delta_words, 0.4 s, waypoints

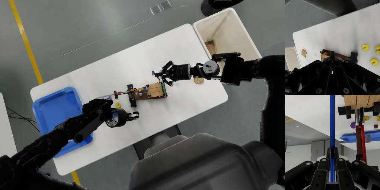R 82 737 196, -84 54 4, -5 0 -100, 8. L -31 688 -23, 51 86 -2, -84 50 -19, 0. Camera 926, 0 99 12, 100 0 0

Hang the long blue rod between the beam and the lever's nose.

R left 73 down 24 away 4 ccw 2 tipleft 18 close 8 L tipaway 0
